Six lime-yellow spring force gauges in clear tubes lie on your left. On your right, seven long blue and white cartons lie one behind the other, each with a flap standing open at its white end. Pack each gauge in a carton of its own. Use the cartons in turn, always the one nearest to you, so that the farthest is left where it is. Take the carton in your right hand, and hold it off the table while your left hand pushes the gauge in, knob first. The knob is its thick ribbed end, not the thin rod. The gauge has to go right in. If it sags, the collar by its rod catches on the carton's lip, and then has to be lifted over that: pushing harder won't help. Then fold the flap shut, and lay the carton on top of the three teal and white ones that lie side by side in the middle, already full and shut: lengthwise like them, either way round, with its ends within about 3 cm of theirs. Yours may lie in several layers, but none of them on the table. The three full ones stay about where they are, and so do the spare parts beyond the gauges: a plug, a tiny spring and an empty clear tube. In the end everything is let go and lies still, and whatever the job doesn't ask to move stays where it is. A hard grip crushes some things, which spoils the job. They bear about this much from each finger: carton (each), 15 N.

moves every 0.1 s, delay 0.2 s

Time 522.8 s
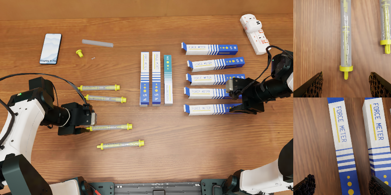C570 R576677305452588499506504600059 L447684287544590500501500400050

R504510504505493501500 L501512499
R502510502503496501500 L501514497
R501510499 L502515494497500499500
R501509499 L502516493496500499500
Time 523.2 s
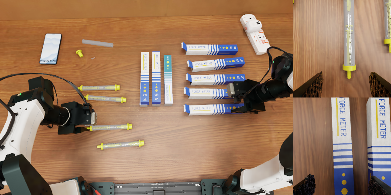C570 R577681307452588499499500600059 L447684289543590503501502400050

R500507500 L503515493496500499500
R500507499 L503516492496500499500
R500508499 L502517493496500499500
R500506499 L502516493496500499500
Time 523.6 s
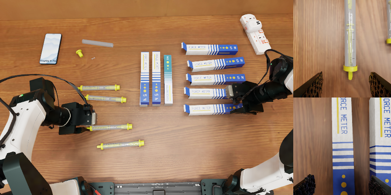C570 R577683307452588499498500600059 L447686289543590503501503400050

R500504499 L502514492495500498500
R500501500 L503512492496500499500
L502511493496500499500
L502510493496500499500
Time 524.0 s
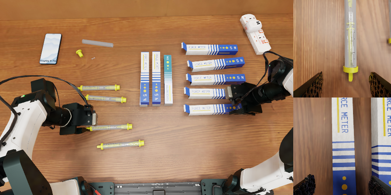C570 R577685306452587499498500600059 L447687289543590503501502400050

L502510493496500499500
L502508494497500499500
L501505496
L500502499
